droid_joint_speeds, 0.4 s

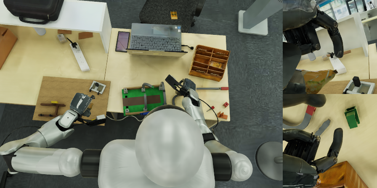R joints -30 5 10 -64 55 11 30, 470 -165 51, 15 37 -91, 92 -38 0, 38, tips 26 106 128, 18 149 137, 2 107 74, -19 110 78, -39 109 74. L joints -14 69 -49 -115 -44 19 21, 324 317 188, 41 -10 -91, -88 20 -42, 24, tips 55 -113 114, 57 -144 129, 28 -105 67, 7 -114 72, -12 -119 68. Camera -21 46 1323, 33 1 -94, 3 -100 0

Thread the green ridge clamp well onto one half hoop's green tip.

[-0.20, 0.09, -0.05, 0.39, 0.02, -0.24, -0.01, 0.60, 0.000, 0.000, 0.000, 0.000, 0.000, 0.000, 0.000, 0.000, 0.000, 0.000, 0.000, 0.000, 0.000, 0.000, 0.000, 0.00, 0.00, 0.00, 0.00, 0.00, 0.00, 0.00, 0.69, 0.000, 0.000, 0.000, 0.000, 0.000, 0.000, 0.000, 0.000, 0.000, 0.000, 0.000, 0.000, 0.000, 0.000, 0.000]
